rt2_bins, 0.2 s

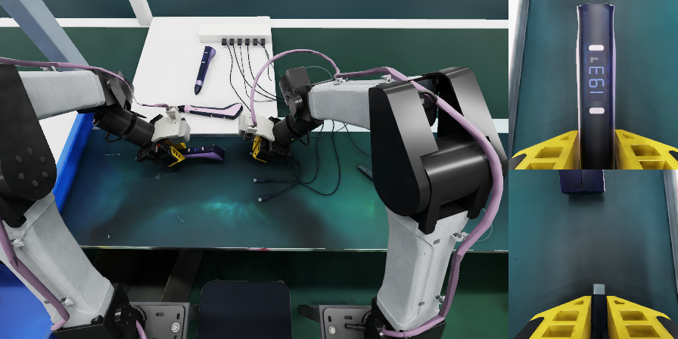R 382 -4 13, -3 62 -78, 100 4 -1, 10. L 367 187 31, 0 -61 -80, -100 -5 3, 23. Camera 53 -3 563, 45 1 -89, 1 -100 0

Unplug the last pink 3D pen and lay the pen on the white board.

0 129 127 128 128 128 127 255 128 128 128 129 128 129 255
